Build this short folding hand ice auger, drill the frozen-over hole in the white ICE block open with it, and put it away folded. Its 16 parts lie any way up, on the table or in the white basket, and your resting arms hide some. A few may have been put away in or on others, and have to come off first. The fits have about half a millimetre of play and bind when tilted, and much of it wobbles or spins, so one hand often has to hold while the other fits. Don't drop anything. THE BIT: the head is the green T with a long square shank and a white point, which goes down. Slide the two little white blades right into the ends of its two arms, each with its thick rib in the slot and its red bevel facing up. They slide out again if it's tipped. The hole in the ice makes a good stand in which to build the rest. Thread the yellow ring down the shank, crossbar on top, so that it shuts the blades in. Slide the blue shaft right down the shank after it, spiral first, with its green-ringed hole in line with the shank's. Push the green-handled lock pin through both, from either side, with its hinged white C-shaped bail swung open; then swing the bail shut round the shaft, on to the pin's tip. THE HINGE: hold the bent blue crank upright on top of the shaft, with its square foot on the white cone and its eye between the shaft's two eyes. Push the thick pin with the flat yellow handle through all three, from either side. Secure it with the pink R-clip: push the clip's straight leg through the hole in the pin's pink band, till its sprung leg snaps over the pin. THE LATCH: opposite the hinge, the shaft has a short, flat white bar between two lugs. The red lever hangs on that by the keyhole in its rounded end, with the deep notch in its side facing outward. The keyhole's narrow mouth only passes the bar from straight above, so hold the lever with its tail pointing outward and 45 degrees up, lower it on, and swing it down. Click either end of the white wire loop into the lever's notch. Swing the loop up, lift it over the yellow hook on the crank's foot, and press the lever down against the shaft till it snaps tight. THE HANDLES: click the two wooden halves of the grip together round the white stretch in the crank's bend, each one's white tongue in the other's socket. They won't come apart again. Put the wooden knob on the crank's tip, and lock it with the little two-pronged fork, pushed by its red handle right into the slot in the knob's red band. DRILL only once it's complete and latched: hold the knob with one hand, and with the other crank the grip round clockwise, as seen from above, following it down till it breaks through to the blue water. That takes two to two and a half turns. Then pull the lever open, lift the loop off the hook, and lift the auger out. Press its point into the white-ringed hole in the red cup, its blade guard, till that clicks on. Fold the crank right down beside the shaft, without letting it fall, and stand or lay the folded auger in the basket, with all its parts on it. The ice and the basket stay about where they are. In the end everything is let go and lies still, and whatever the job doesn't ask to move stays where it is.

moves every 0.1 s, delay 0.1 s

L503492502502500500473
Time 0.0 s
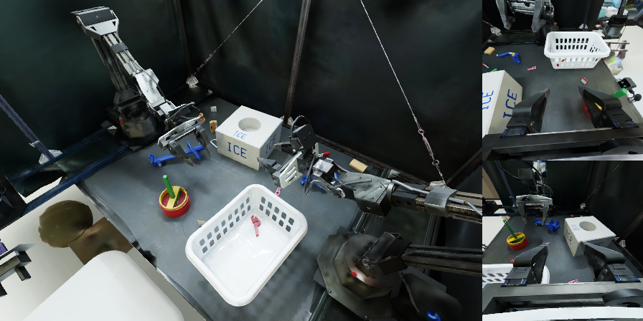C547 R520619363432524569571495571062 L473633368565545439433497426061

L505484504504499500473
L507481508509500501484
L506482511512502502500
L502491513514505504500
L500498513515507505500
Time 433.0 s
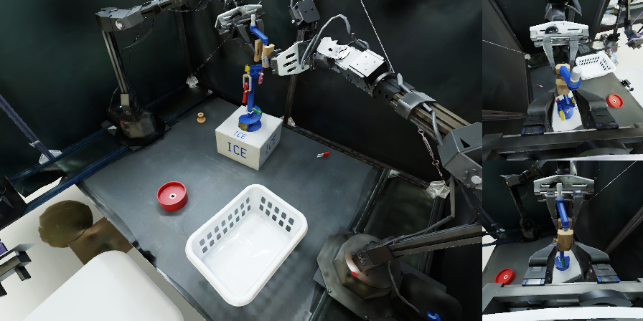C547 R520571406441527576578499562029 L515571414552552432420501440029

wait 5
R499500499
hold
hold
hold
hold
R499500501
R498500502
R498500502
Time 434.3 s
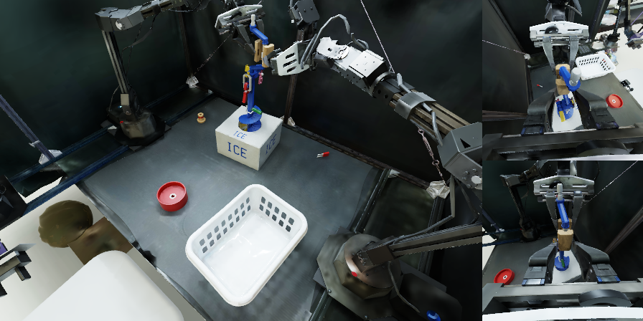C547 R520571406441527576578498562029 L515571414552552432420501440029

R498501502
R498501503
R499501502
R499502502
hold
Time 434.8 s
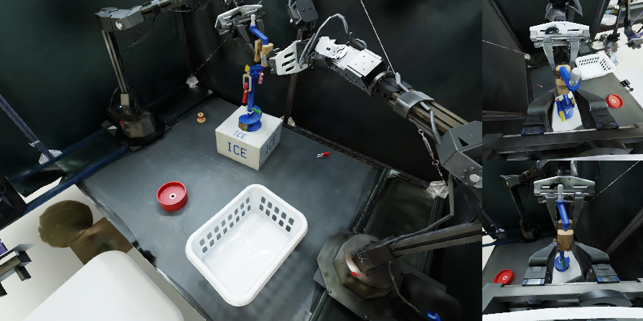C547 R519571406441527576578498562029 L515571414552552432420501440029

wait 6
L501501498501500500490
L503502496502500500490
L503502495
L503502497
hold
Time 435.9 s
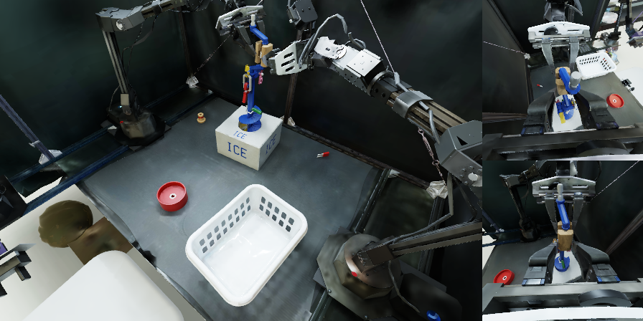C547 R519571406441527576578498562029 L516572413552553433420502440029

hold
hold
hold
L500500499
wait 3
L500499500
L501499499
L501500498
L502501498
L502501498
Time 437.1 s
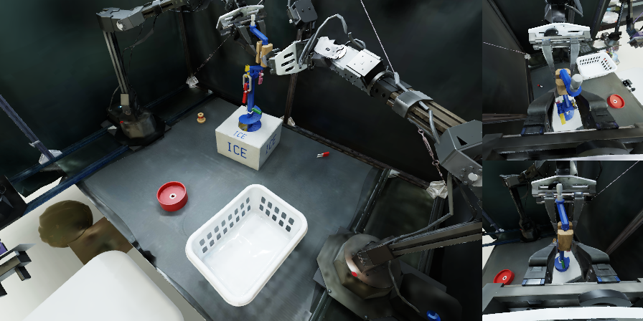C547 R519571406441527576578498562029 L516571412552554433420503440029

L502500498
L502501498
L502501498
L502501498
L501500498
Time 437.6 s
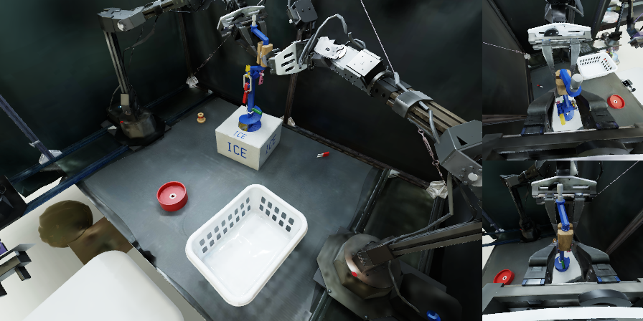C547 R519571406441527576578498562029 L517572412552554434420503440029

hold
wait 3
L502499498
L502500496
R499500500 L502500494
R497500500 L502500493
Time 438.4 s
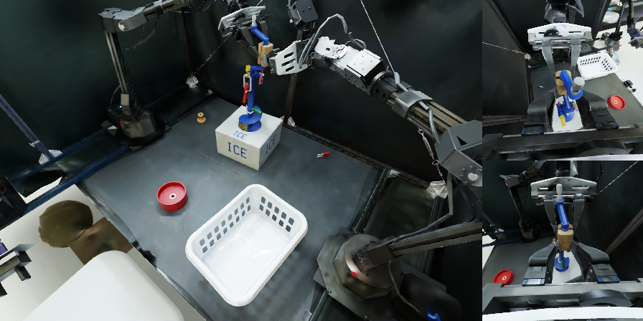C547 R520571407441527576579498562029 L518572411552554434420502440029

R496499501 L501500491
R496499502 L500500492
R495500502 L500500489
R494498501 L500499487
R493498501 L500500484
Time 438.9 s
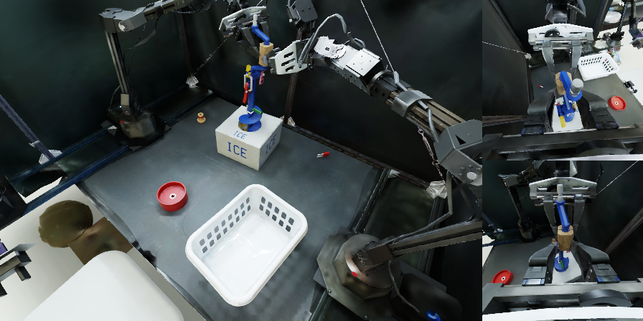C547 R520571407442528576579497561029 L518572411553554435421503438029

R492498501 L500500481
R490499501 L500500479499503500490
R489498501 L500500476499503500490
R489498500 L499500475503504503490
R488499499 L499500475506504506490
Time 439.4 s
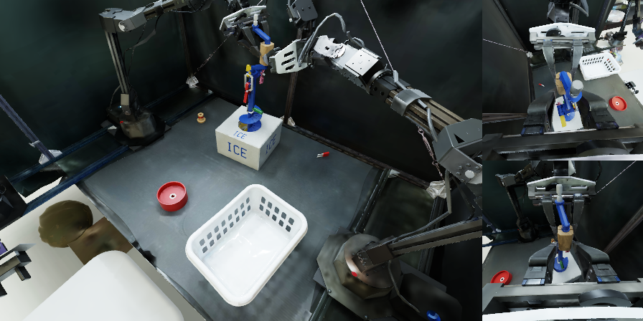C547 R520571408443528577580497560029 L519572412554556437423503437029

R488499498 L498500474505505504490
R488499498 L498500475502505501490
R488499498 L498500474496505496490
R488499498 L498501475491505493490
R488499498 L498501475487505491490
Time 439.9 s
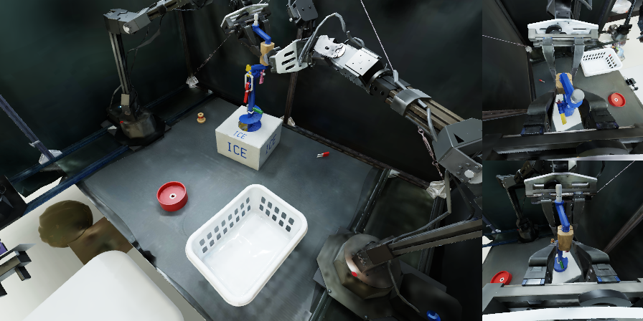C547 R521571408443528577580497560029 L519572412552560440423503436029

R488499498 L497501474486505491490
R488499498 L497501475489505494490
R488499498 L497501475494505498490
R488499498 L497501475500504503490
R488499498 L497500475505504506490
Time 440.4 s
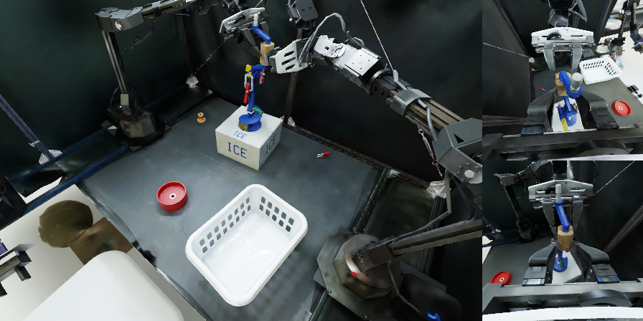C547 R521571408443528577580497560029 L519572412557549434423504437030

R487499498500497500490 L497500475504505505490
R487499498500497500490 L497500475502505502490
R488499498500497501490 L497501475500505500490
R488500498 L497501475499505500490
R488499498 L497501475499505500490
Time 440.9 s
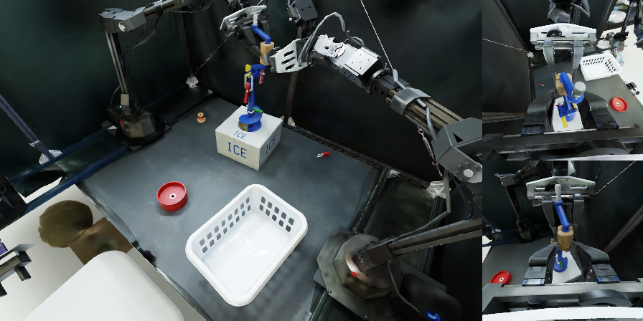C547 R520571409443528577580497560029 L519572412555555437423503436029

R488498497 L497501475499505500490
R488499497 L497500474498505500490
R488499497 L497501474498505500490
R488499497 L497501474498505500490
R488499497 L497501474498505500490
R488499497 L497501474498505500490
R488499497 L497501474498505500490
R488499497 L497501475498505500490
R488499497 L497501474498505500490
R488499497 L497501474498505500490
R488499497 L497501475498505500490
R488499497 L497501475498505500490
R488499497 L497501474498505500490
R488499497 L497501474498505500490
R488499497 L497501474498505500490
R488499497 L497501474498505500490
R488499497 L497501475498505500490
R488499497 L497501475498505500490
R488499497 L497501474498505500490
R488499497 L497501474498505500490
R491500495 L496501478498505500490
R494499493 L496501483498505500490
R494500493 L496500482498505500490
R497500492 L496500486498505500490
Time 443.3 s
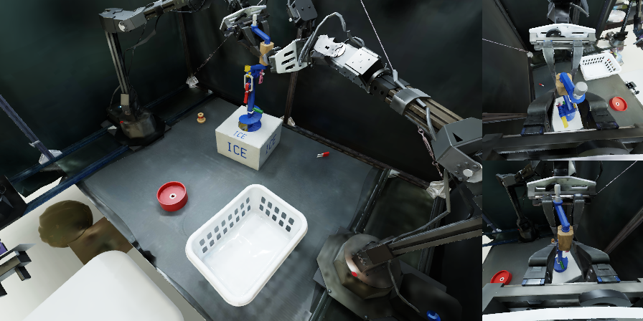C547 R520571408442528577579497561029 L519572412554555437423503436029

R499500491 L496500489498504500490
R502500491 L496500492499504499490
R501500493 L496500497499503499490
R501500494 L495500500
R501500494 L495500503
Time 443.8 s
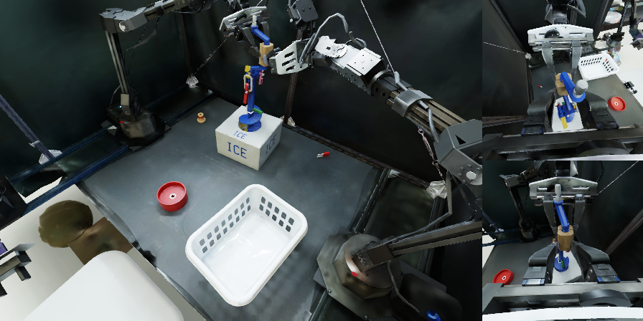C547 R520571407441528576578498562029 L519572410553554435421502438029

R501499495 L495500503
R501499495 L495500502
R501499495 L496500502
R502499496 L496499502
R502499496 L496500503
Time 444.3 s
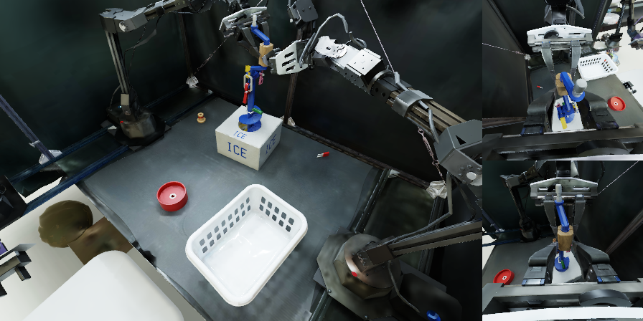C547 R520571407441527576578498562029 L518572410552553433421502439029

R502500496 L496500503
R502499496 L496499503
R502499496 L497500503
R503499496 L497499503
R504499497 L498500503
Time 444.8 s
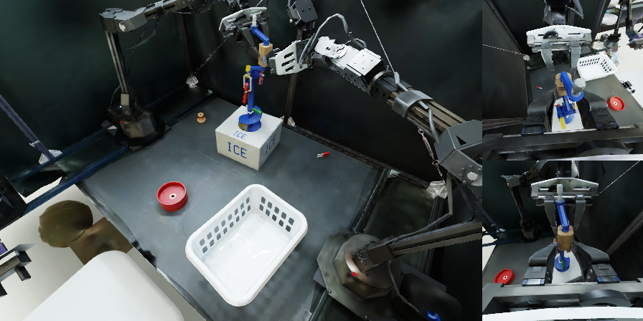C547 R519571406440527575578498563029 L518572410551553432420502440029

R503499497 L498499503
R504500497500500500514 L498499503501500500514
R503499497500500500514 L498499504501500500514
R503500497500500500511 L499499504501499500512
R503503500 L501499503
R502503501
R502503501
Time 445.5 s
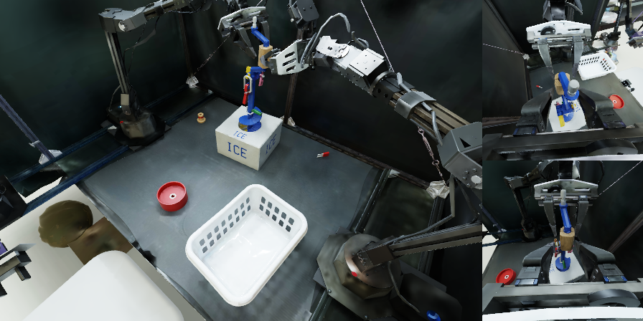C547 R519570405440527575578498563041 L517572411551554433420502441042

R502501501
R501502501
hold
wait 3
R505498493 L495496505
R511496486 L490491512
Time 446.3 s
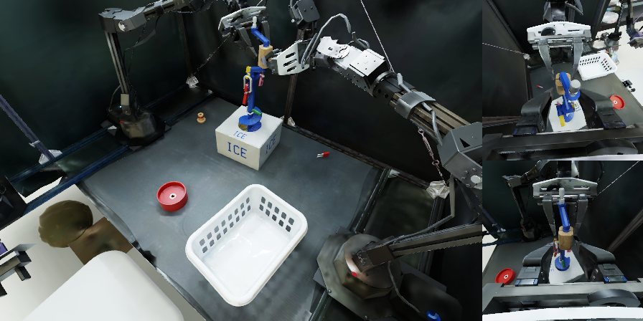C547 R520571405440527575578498563041 L517572411551554433420502440042

R516493481500500499482 L484485514
R518493480500500498482 L481483513
R519503487500499493490 L472485509500499503500
R518511494499498489500 L463488505500498506500
R513514498499497489500 L467494503500499506500
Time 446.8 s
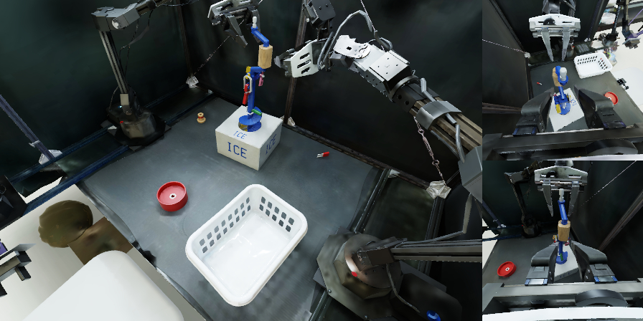C547 R527569398441530575577494564024 L509566416551555434421500439042

R513520503498496486500 L473510508501496511500
R514525506498495483500 L477524513502494516500
R516530511497494480500 L482534517503492519500
R517528513498494480500 L486539519503491520500
R518528514498494481500 L491541519503491520500
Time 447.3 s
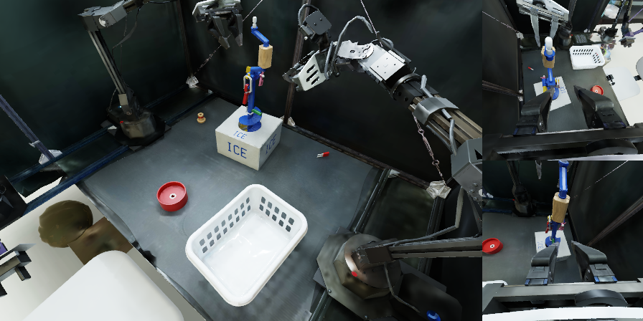C547 R534581400445547569568477570024 L497571420545566439428486432042

R518528513497493481500 L492542519503491520500
R512518510498495488500 L496530513502495513500
R512518509497495488500 L497532513502495514500
R515522511497494486500 L497539516503493517500
R513517509498495489500 L499533513502495514500
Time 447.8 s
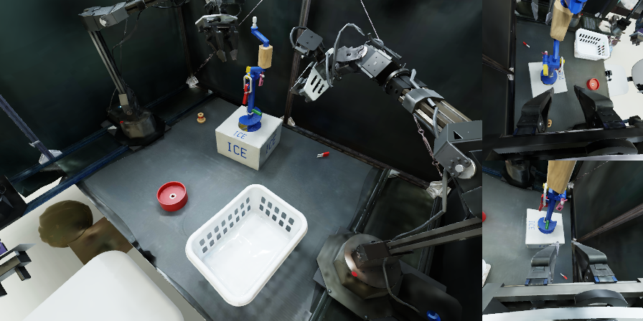C547 R541593403452563561554466577024 L493584427535577447441474423042

R515518509497495489500 L498535514502494514500
R517522510496494486500 L496539516503493517500
R514517509497495489500 L497533513503495514500
R516519508496494489500 L496534514503495515500
R519524509495492487500 L494539517503493517500
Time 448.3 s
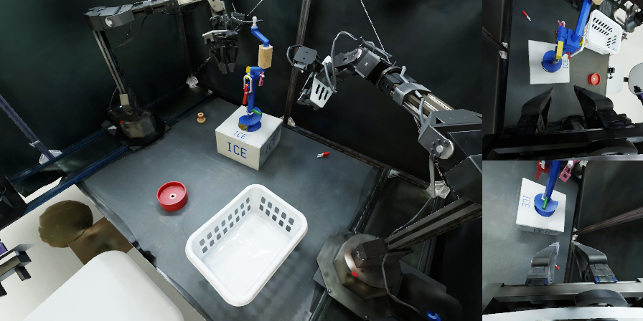C547 R548604406460575553539462584024 L491596432524585453455467417042

R516518508496495490500 L496533514502494514500
R517519506496494489500 L495533515503494514500
R520523507495492487500 L492537515504494516500
R517518506495494490500 L493532513503495514500
R519519505495494490500 L491532514503495515500
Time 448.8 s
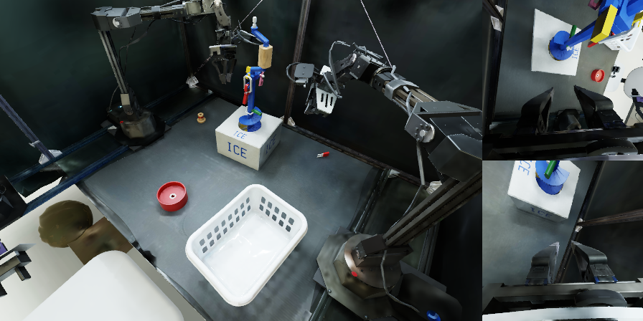C547 R555614408468585543523463590024 L489607438513590459470464412042

R522523505494492489500 L490536515504494517500
R518519505495493491500 L491531513503495514500
R520520504494493491500 L490531513504495514500
R522524504493492490500 L487534515504494516500
R519521503494493491500 L489530513503495514500
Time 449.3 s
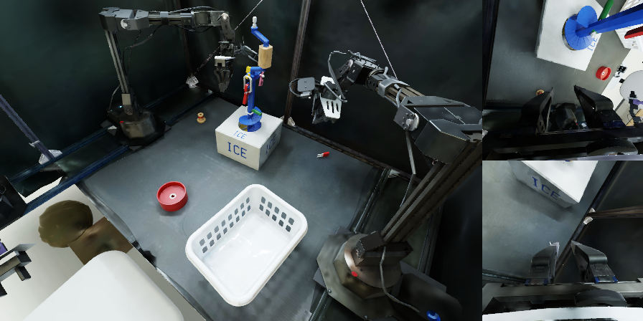C547 R564626408478593530506471596024 L485619443498594465486465407042

R521521502493493491500 L487530514504495515500
R523524501492491491500 L485532515505494516500
R521521502493492492500 L486529512504496515500
R522522501493493492500 L485528513504496515500
R522525499492491492500 L484529514505495516500
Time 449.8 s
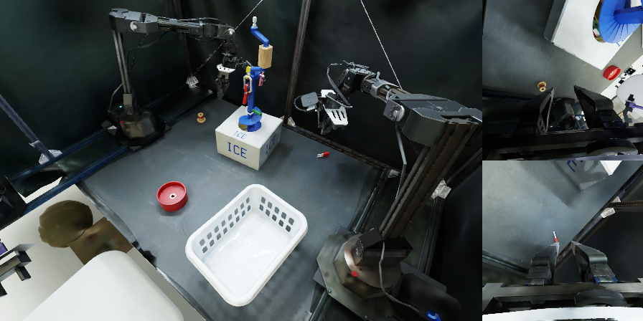C547 R574638408488598516491483598024 L480630449483594470501470405042

R520523499493492493500 L484526513505496515500
R521525499493493493500 L483526513505496515500
R520529498492492493500 L482527513505496515500
R518528498493492494500 L482526513505496515500
R514528499496495496500 L478528515506496517500
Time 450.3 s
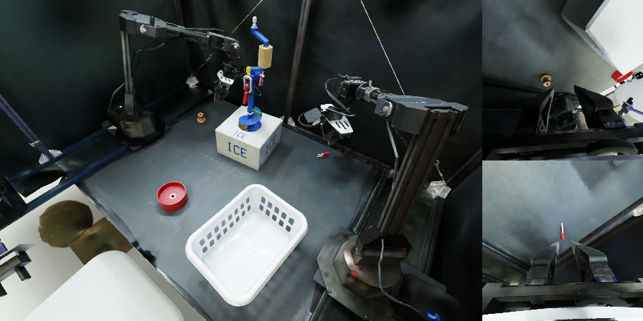C547 R582651406497600502477497597024 L474640454467591475514479403043

R508529500498497498500 L476529516507495519500
R504522498 L480523512505497515500
R502511497 L481520511505498513500
R502503498 L482518510505498513500
L482517510504498513500
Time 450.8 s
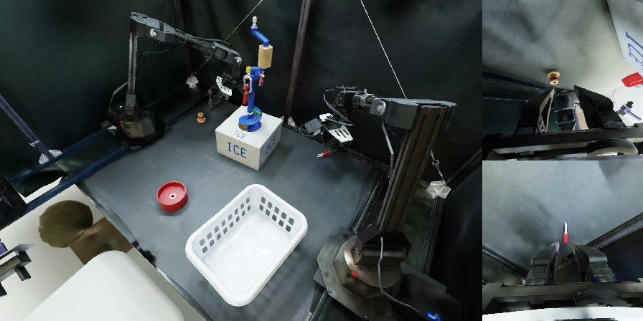C547 R585660406499600500474500596024 L468648459453586480522489403043

R501501498 L485515508503498511500
L486513505502499508500
L488511503502500506500
L489510502501500505500
L490511502501500505500
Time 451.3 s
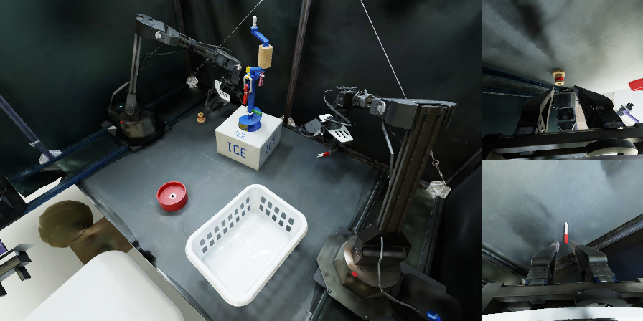C547 R585660406499600499473501596024 L463653461444581483525497403043

L489511502501500505500
L489510503501500505500
L490509502501500505500
L492507502501500504500
L494505502500500504500
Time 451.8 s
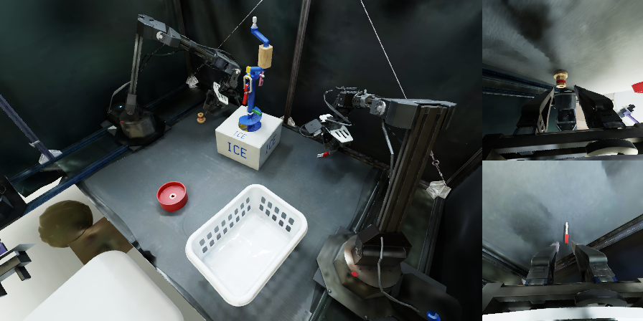C547 R585661406499600499473501596024 L461656461442580484526499403043

L495504501500500503500
L495503501500500503500
L495503501500500503500
L495503501500500503500
L496502501
L497501500
hold
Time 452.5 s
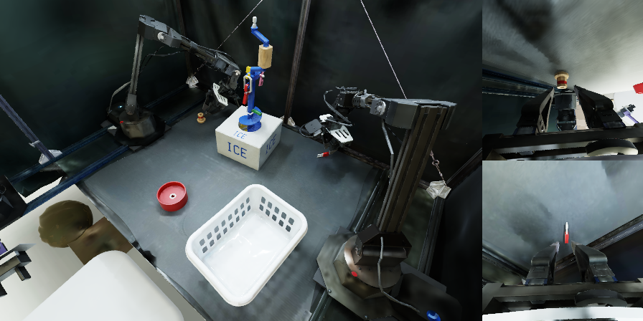C547 R585661406499600499473501596024 L460657462441579483526499403043

hold
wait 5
R502504503 L495505500500507500500
R503508505 L491508500500513500500
R504508505 L493507499500512500500
R503508505 L495505497500507499500
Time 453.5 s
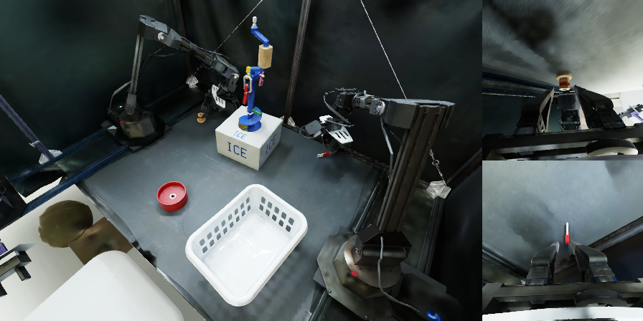C547 R586662406499600498473502596024 L457659462438578488519500402043

R501508504 L496505497500503499500
R500508504 L496504498
R500508503 L497504498
R500509502 L497504498
R500510500 L496504498
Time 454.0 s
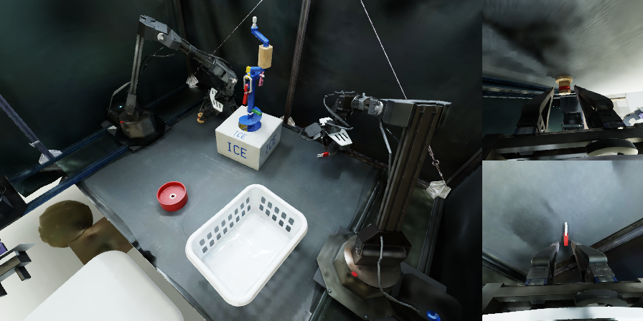C547 R586665407499600499473501596024 L455662462437577490516500401043

R500508500 L497503499
R500506499
R500504499
R499503499 L502498499
R499503499 L502498499
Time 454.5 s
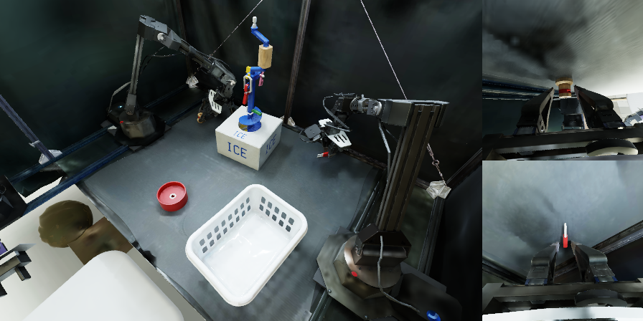C547 R586667407499600500473500596024 L454663461437577490516500401043

R499502499 L502498499
R499502499 L501498499
L501498499
hold
hold
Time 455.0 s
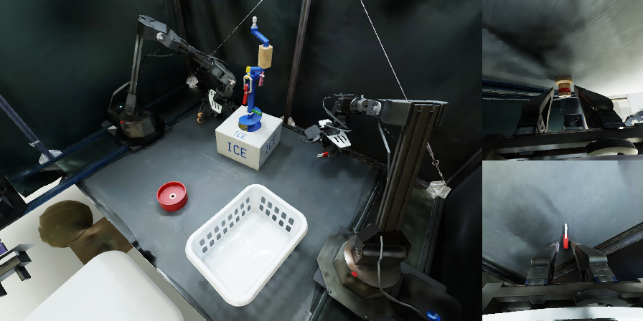C547 R586667407499600499473501596024 L454663461438578491515500401043

hold
hold
R500500500499500500476 L500500500500500500460
R500500500499500500476 L500500500500500500460
R501500499499500499489 L500500500500500500472
R501500500500500499493 L500500500500500500477
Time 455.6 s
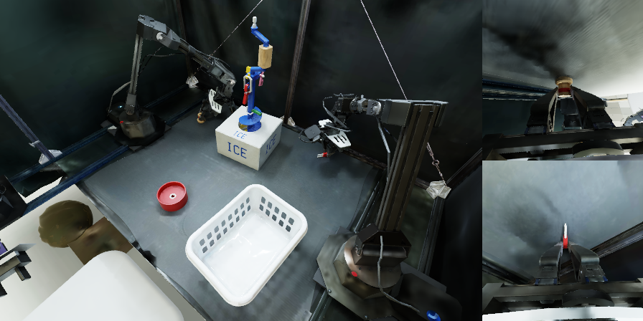C547 R586667407499600499473501596007 L454663461438578491515500401024

R500501499500500500493 L500500500500500500477
R500500500500501500493 L500500500500500500477
hold
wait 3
R500497500 L500491500
R500493500 L500481500
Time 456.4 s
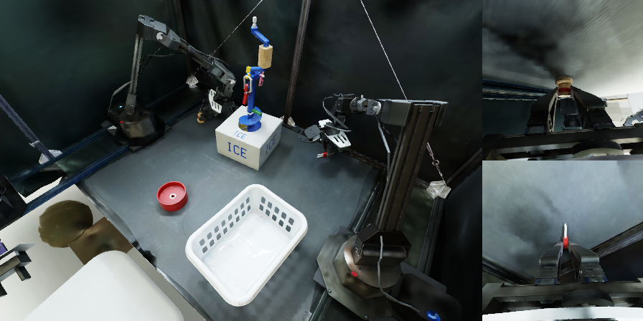C547 R586667407500600499474501596007 L454662461438578491515500401023

R493491494500508500493 L500473502501500498490
R486490490500516500493 L502469503502500496490
R480489489501520500493 L510473507505500489490
R477491488502520500493 L516479510507499484490
R479493489502521500493 L522487512509499481490
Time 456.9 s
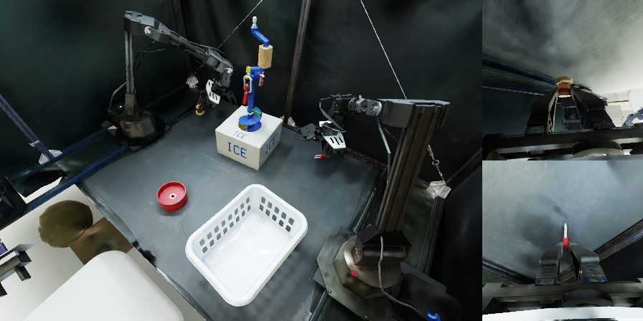C547 R583667403500600496495504600007 L454652462444582493514502401023

R481494490502521500493 L525492513509498480490
R484494492502521500493 L527496512509498480490
R484494493502521500493 L528497512509498479490
R486494494502521500493 L530496511508498479490
R486494495502521500493 L531495510508498479490
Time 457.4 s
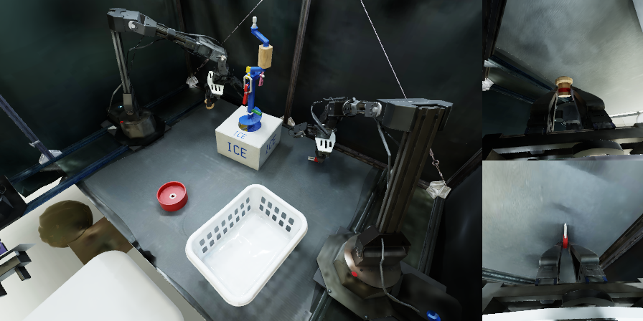C547 R576666398500600496531504595007 L465648467472596504517510402023

R488494496502521500493 L533493509507499479490
R490494497502521500493 L533492509507499479490
R491494498502521500493 L535490509506499478490
R493494499502521500493 L535488508506499478490
R493494500503521500493 L536485507506499478490
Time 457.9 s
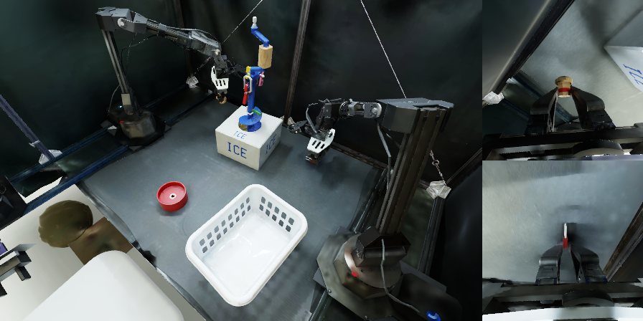C547 R572666395500600496563503578007 L479644471504599514522513403023

R495494502503521500493 L537483506505500478490
R496495502503521500493 L536481504505500478490
R497494502502521500493 L536479503505500477490
R497494503502521501493 L536476501504501477490
R497494503502521501493 L535474500503501477490
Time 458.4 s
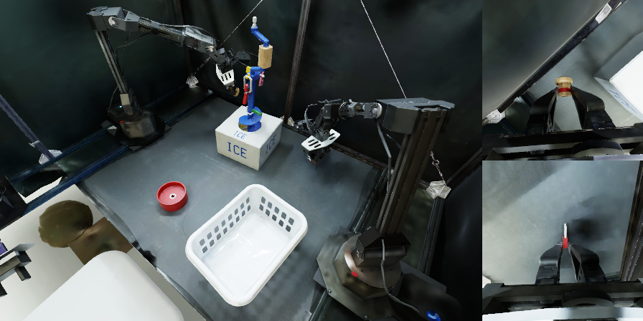C547 R571666394500600496586502551007 L494637473536591522526513404023

R498496504502522500493 L534471500503502477490
R499498504502522500493 L534469498503502477490
R499500504503522500493 L532467496502502477490
R500501503502521500493 L530466494502503477490
R500501503502513500493 L520477496501502485490
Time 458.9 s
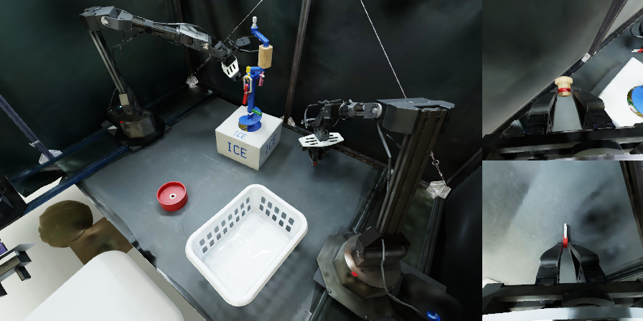C547 R571667395499600498599501517007 L507624472564573524527508404023

R500501503501505500493 L519476495501502485490
R500502502 L521471494501503483490
R500502501 L518476494500503486490
R500501502 L517473492500503485490
R500501502 L518469490500504482490
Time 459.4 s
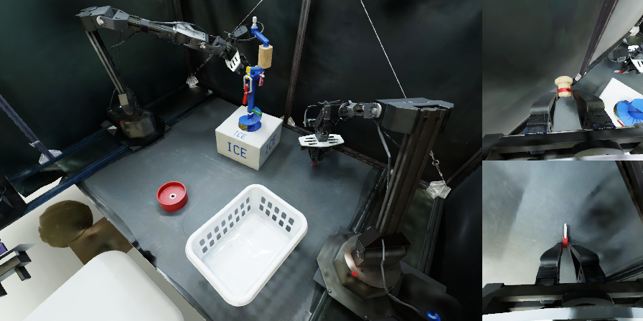C547 R571667395499600498600501509007 L514614470579557522525504403023

R500501502 L515474491500503485490
R500501502 L514473490500503485490
R500501502 L514468488500505483490
R500501502 L511473490501505486490
R500501501501500500517 L510472488500505486490
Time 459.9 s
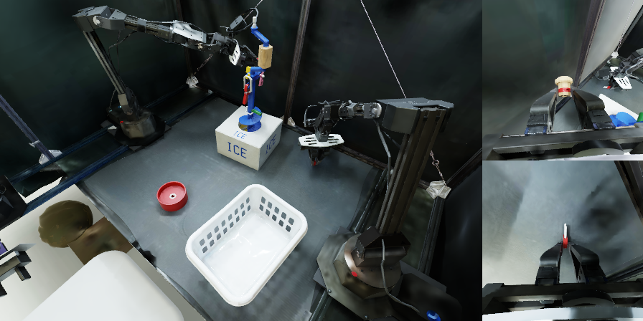C547 R571667395499600498600501509007 L520601466592536518520499402023

R500501501500500500517 L510467486499505483490
R500500500500500500513 L509472487499504486490
L508471486499504485490
R502500500 L507467485498505483490
R502500500 L505472487498505486490
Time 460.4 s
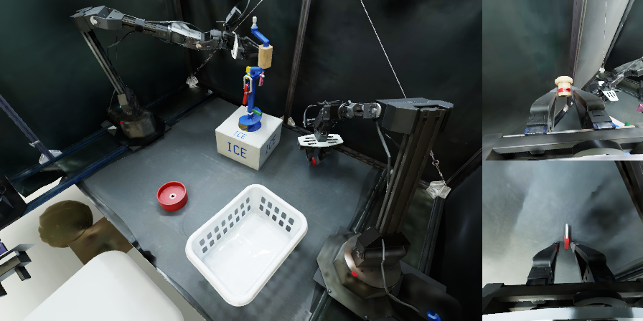C547 R570667396499600499600501509022 L523588460598516511512496401023

R502498499506501500500 L503471486499505486490
R502496499513501501500 L502467483499506484490
R502495499513500501500 L502473484499506486490
R502494498514500501500 L500472483499506486490
R501492499516500501500 L499469482499507484490
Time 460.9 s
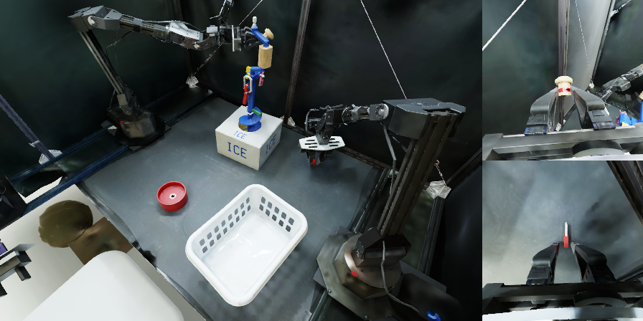C547 R570668395498599511600501508023 L524575453600494503502494400023

R501491501514500500500 L499474484498506487490
R501490501515500501500 L497474482498507486490
R500490501517500501500 L495470480498508485490
R500491502515500501500 L496475483499507487490
R500492501515499501500 L494475482499507486490
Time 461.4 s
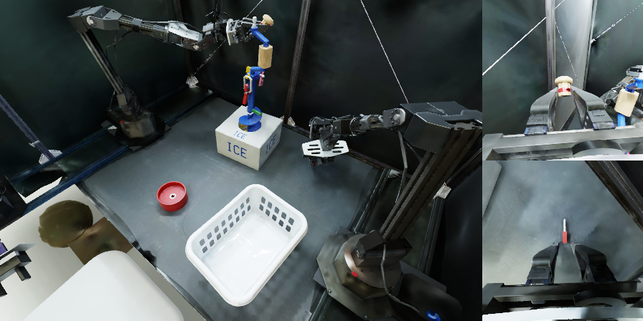C547 R571666394497595532600501508023 L522563446596473493491493401023

R499492500517499501500 L492471480498508484490
R500493501514500501500 L494478483498507488490
R500493502515500501500 L492477481498508487490
R500494500517500501500 L489474479498509485490
R500494501515499500500 L492479483498507488490
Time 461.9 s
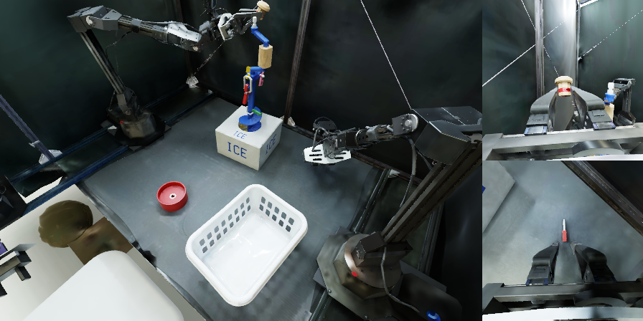C547 R571664394496586552600501507023 L518552438588454484479495402023

R499495500515499501500 L492480481498508487490
R499495499518499501500 L489476477498510484490
R498495500514499501500 L493483483498508488490
R499496500515499501500 L494485479498508488490
R499498498516499501500 L494484477498509486490
